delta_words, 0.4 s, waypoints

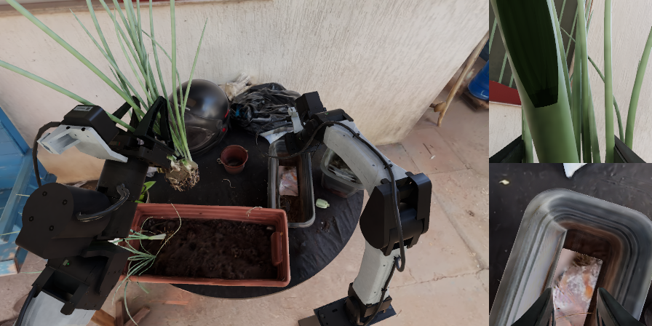R 162 637 510, -15 90 41, 97 5 25, 30. L -151 259 290, 19 -36 91, 93 -24 -29, 50. Camera 800, 0 82 58, 100 0 0

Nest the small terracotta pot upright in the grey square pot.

R left 148 down 50 away 20 cw 3 tipright 3 close 1 L right 0 close 4
